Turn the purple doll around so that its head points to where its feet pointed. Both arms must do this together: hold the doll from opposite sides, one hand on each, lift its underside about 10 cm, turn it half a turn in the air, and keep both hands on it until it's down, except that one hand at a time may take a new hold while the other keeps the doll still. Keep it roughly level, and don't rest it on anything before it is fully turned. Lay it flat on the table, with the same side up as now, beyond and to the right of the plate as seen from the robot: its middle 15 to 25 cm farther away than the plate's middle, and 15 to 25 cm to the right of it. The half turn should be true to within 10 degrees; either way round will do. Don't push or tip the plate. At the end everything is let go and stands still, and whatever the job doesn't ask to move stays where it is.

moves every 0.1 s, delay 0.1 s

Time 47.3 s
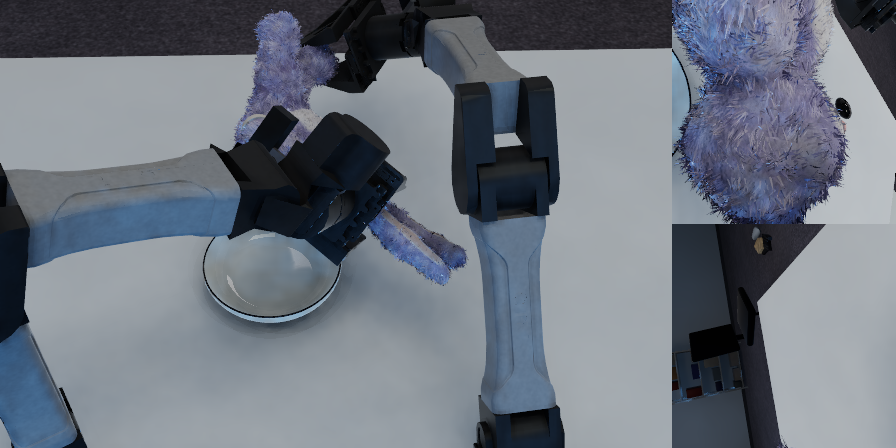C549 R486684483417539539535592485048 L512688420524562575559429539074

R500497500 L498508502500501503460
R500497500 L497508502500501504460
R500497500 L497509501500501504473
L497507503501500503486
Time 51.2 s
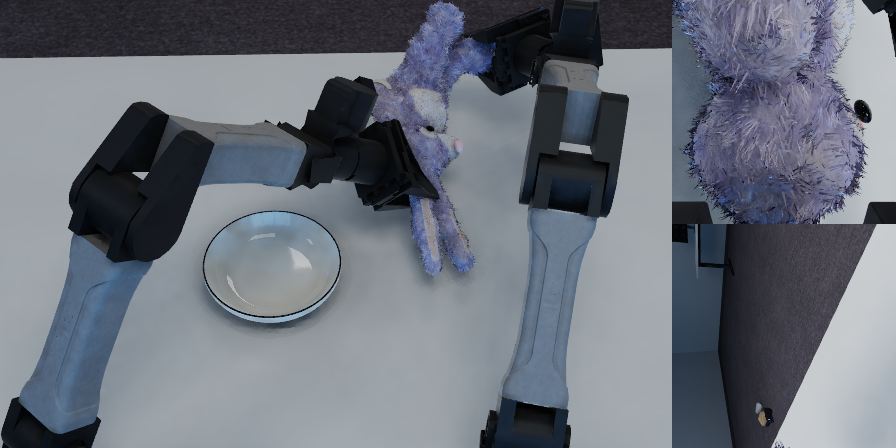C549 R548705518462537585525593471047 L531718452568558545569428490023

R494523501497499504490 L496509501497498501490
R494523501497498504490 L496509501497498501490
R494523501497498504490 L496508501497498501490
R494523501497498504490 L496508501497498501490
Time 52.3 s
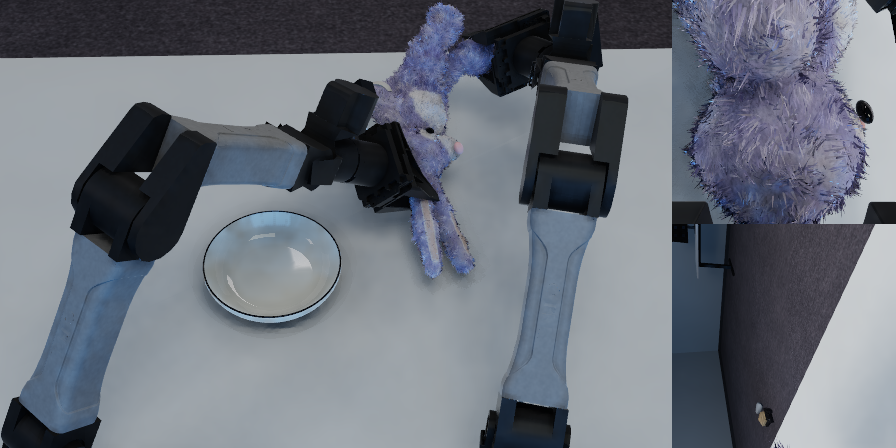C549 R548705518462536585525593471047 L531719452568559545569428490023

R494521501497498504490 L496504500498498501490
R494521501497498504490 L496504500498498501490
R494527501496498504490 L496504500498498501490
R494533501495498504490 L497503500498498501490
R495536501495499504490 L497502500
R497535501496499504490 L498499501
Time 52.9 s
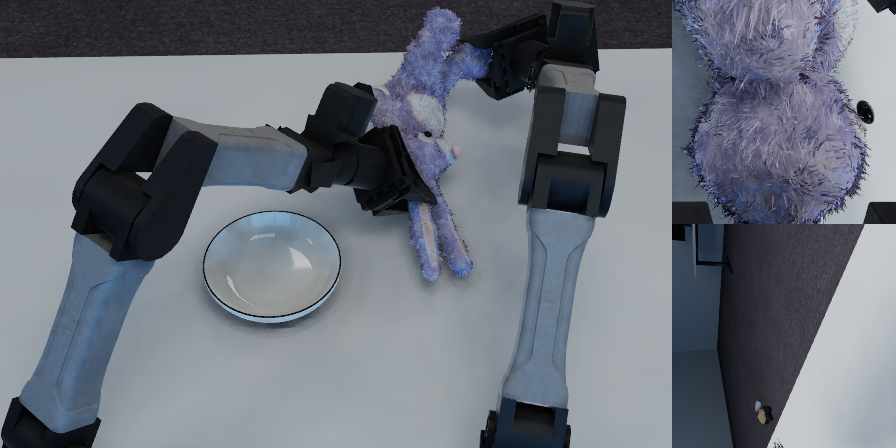C549 R547708518462537584524592470047 L530720452567560544569428492023

R497533501496499503490 L498497501
R498532500496499503490 L499497500
R498531500496500502490 L499496500
R498531500496500502490 L499496500
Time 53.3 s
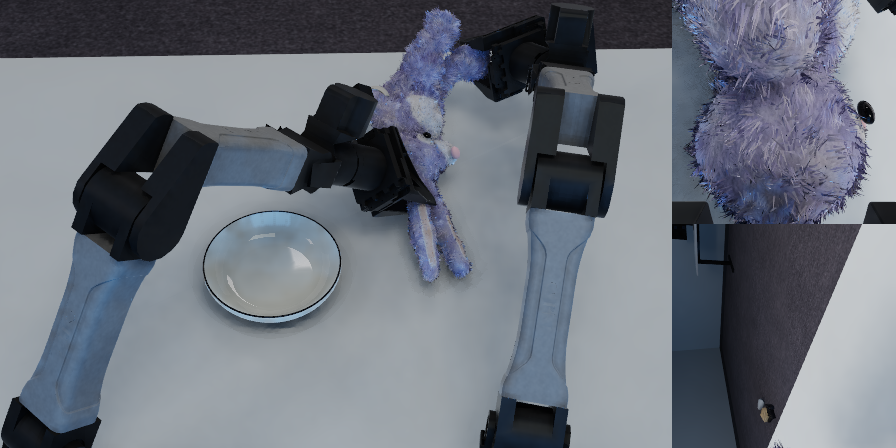C549 R547708518461536584523593471047 L530721452566560545570429492023

R498532500496500502490 L499496500
R498532500495500502490 L500496500
R499532500495500502490 L499496500
R499532500495500502490 L500496500
R499532500495500502490 L500496500
R499532500495500502490 L499496500
R499532500495500502490 L500496500
R499531499496500501490 L500496500
R500529499495500500490 L500495499
R500529498495500499490 L501495499
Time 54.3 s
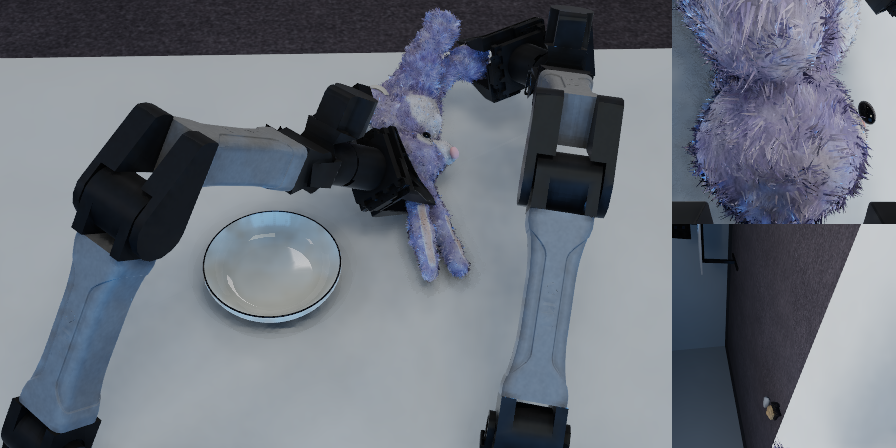C549 R546709518460535585521594471047 L530721452566560545570429493023

R500529498495500499490 L501495499
R501529498495500499490 L501495499
R501529498495500499490 L501495498
R501529498495500499490 L501495499
R501529498495500499490 L501495499
R501529498495500498490 L501495498
R501529498495500498490 L501495499
R501529498495500498490 L501495499
R501529498495500498490 L501495498
R501529498495500498490 L501495499
R501528498495500498490 L501495499
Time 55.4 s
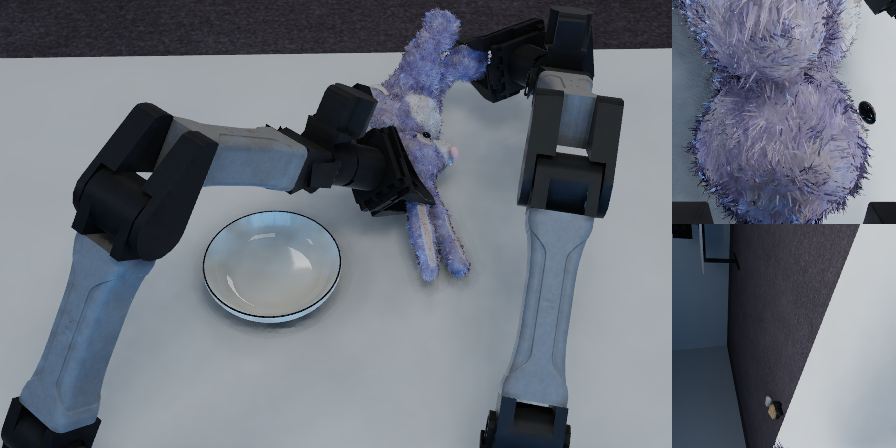C549 R546709519459534584520594471047 L530721452565560545570429493023

R501528498495500498490 L501495498
R501528497495500498490 L501495499
R504512501499502497515 L504483501503503498540
R507497505504503497515 L508470503507504497540
R508497505504503497520 L508471503508504498540
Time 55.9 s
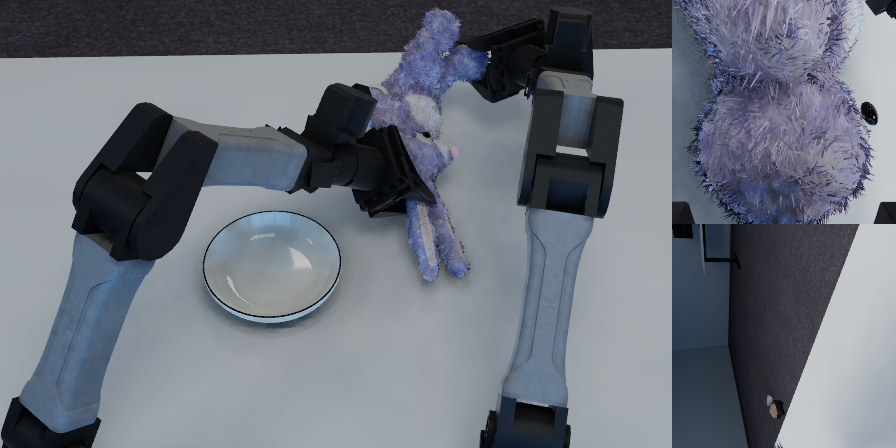C549 R546709519459534584519594471054 L529721453565561545570429494042

R507495505504503496505 L511470501509505498521
R507494505504503496500 L513470499509506497505
R507495504504503496500 L513471498508506497500
R507495504504503496500 L513471498508506497500
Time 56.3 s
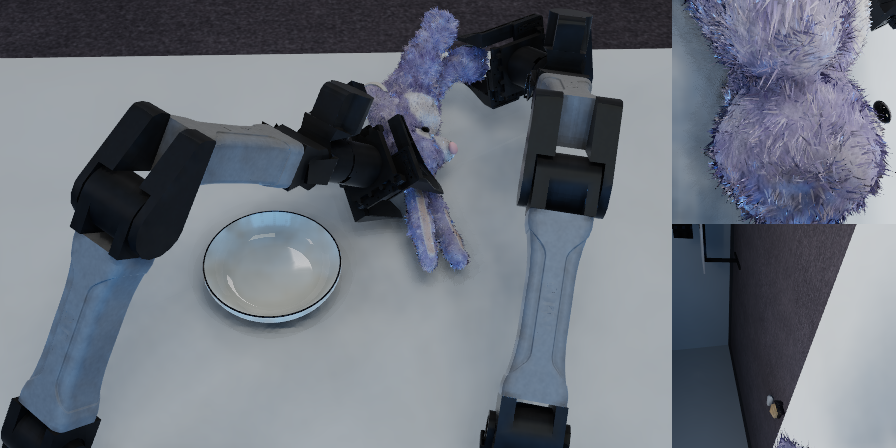C549 R546710519459534584519594471066 L528721454564561546571429495073

R507495504504503496500 L513471498508506497500
R507496504503503496500 L513471498508506497500
R515495504502502496500 L507467496508506498500
R523493503501501497500 L500465495507506498500
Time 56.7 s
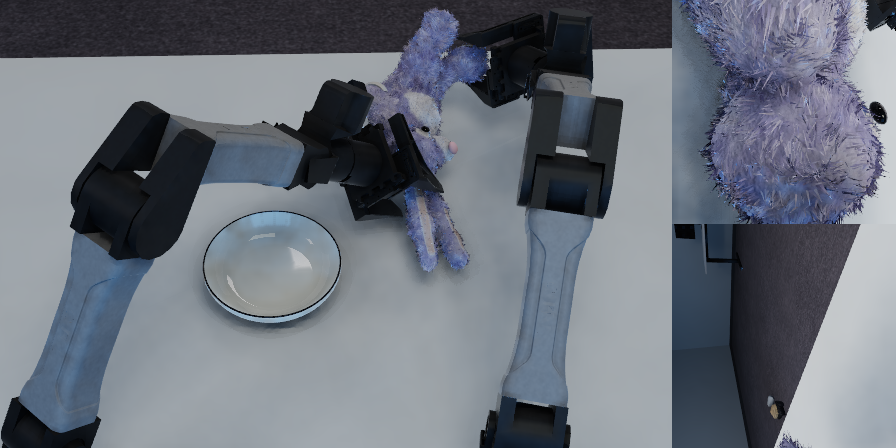C549 R546709519459533585519594472066 L528720454565560547570429494073

R535486500501501497508 L487459492505505499500
R546479496502501496508 L480452488503505499500
R549473484502502496505 L473447487503504499500
R545470475503502495500 L469448487502503500500
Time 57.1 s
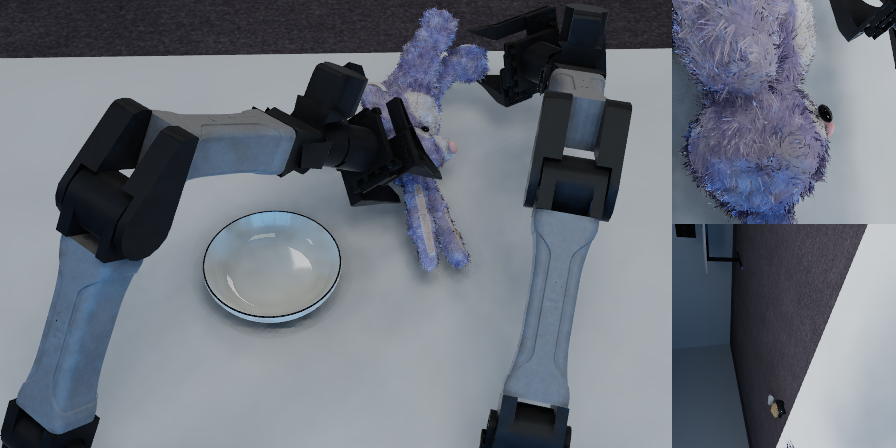C549 R553707519459533585519594473075 L526711454566559547570429490073

R529471466501502496500 L473455486502503500500
R515462462502501496500 L478463485501503500500
R507457474505500495500 L487479485500504501500
R504457487508499495500 L493491487500504501500
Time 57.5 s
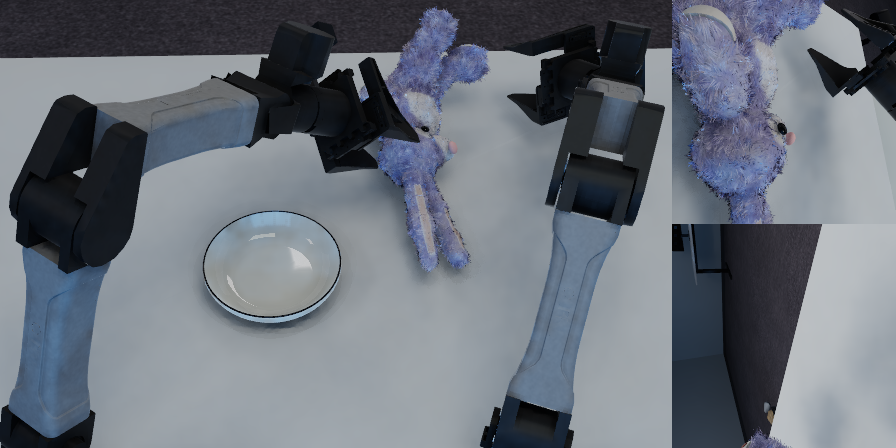C549 R563708509461538584517593467075 L518696453567556549568428489073

R504465496508499495500 L497497489500504501500
R503475497506500495500 L499497491500503501500
R503478498505500495500 L499497491501503501500
R503478498505501495500 L499496492501503500500
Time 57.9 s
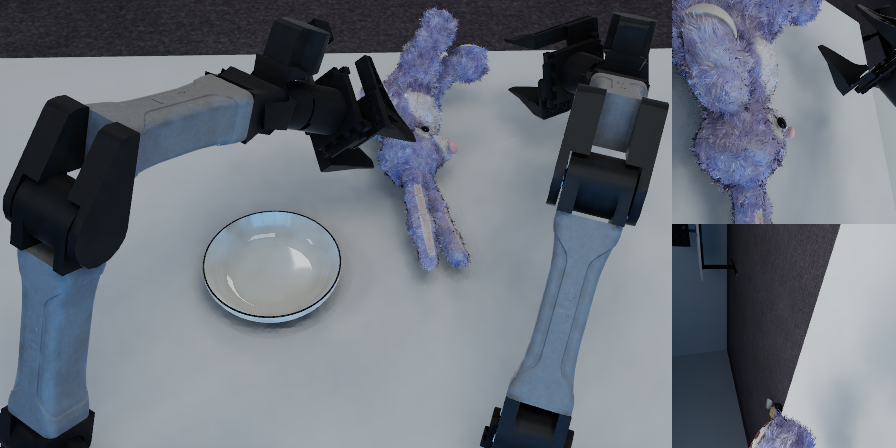C549 R562704508460536585518593469075 L517695452567557548569428489073

R504476498505501495500 L500495493502503500500
R504477498505501495500 L500495493502503500500
R505476498505501495500 L500495493502503500500
R504476498505501495500 L500495493501503500500
R504476498505501495500 L500495493501503500500
R504476498505501495500 L500495493
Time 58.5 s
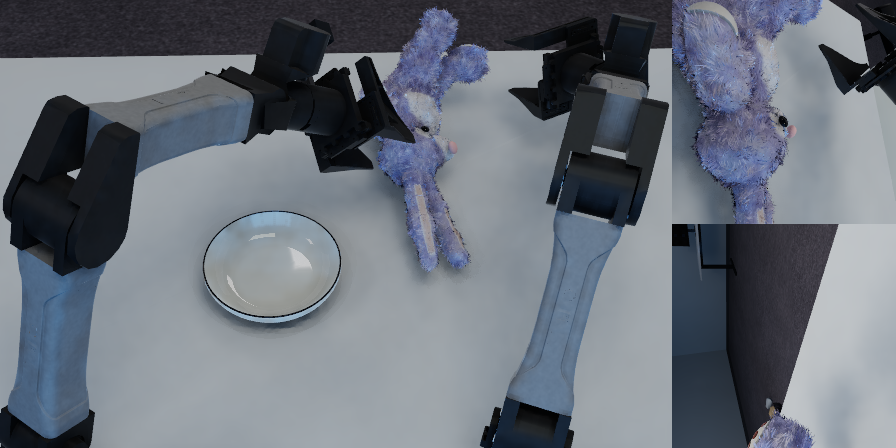C549 R562704508460536584518593469075 L517696452567557548569429489073

R504476498505501495500 L500494494
R504476498505501495500 L500494494
R504477499505501496500 L500494495
R504481499504501497500 L500494495
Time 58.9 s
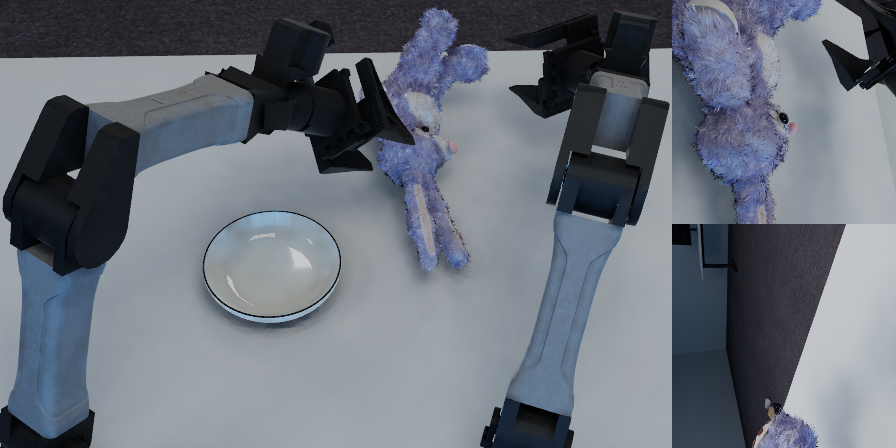C549 R562702507460535585520594471075 L517696451567558547569429489073

R503491500 L500494496
R504500500 L500494496
R504504501 L500494496
R504504501 L500494496
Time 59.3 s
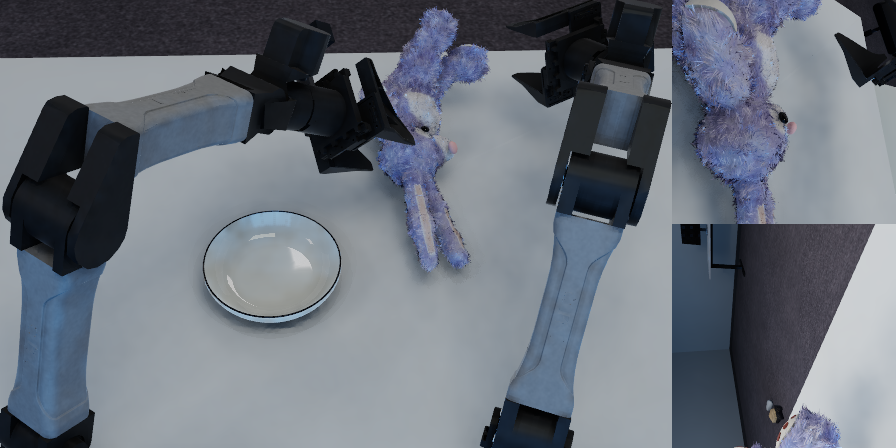C549 R562697507461533586522594474075 L517696451567558547569429488073

R504504501 L500494496
R504504501 L500495496
R504504501 L500497497
R504504501
R503504501 L501503499
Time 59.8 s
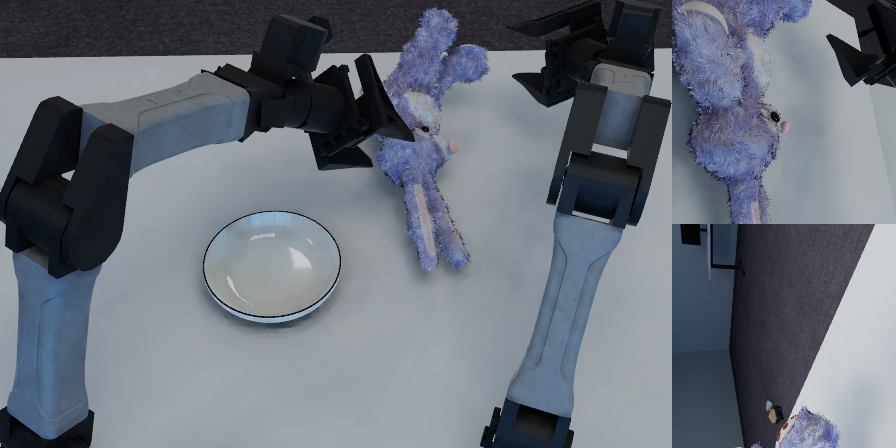C549 R562697507461533586522594474075 L517693451568556547569428487073

R503504500 L501503499
R503503500 L501503499
R502503500 L500503499
R502504500 L500504500
R502503500 L500503499
R502503500 L501503499
R502503500 L501503499
R502503500 L500503499
R502503500 L500503500
R501503500 L501503499
R501503500 L501503499
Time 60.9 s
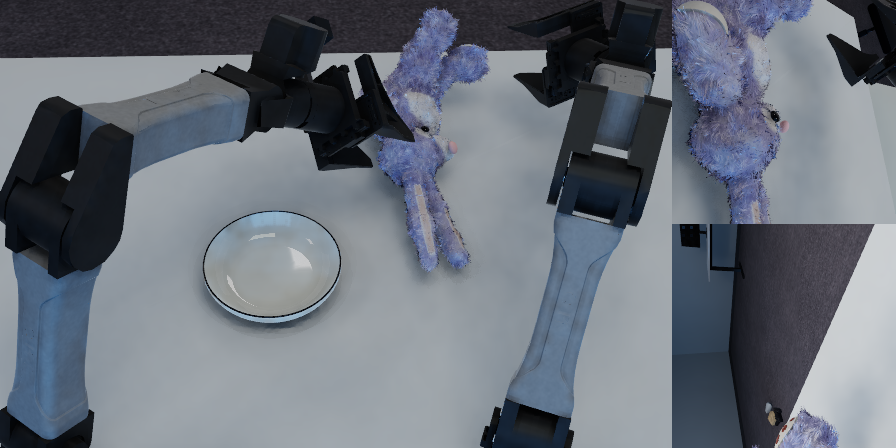C549 R563697507462533586522594474075 L517694451568557547569428487073

R500503500 L501503500
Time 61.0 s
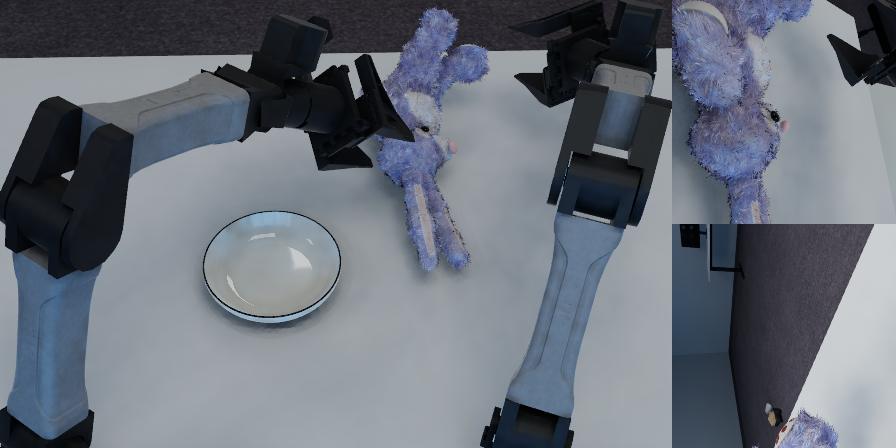C549 R563697507462533586522594474075 L517694451568557547569428487073

done
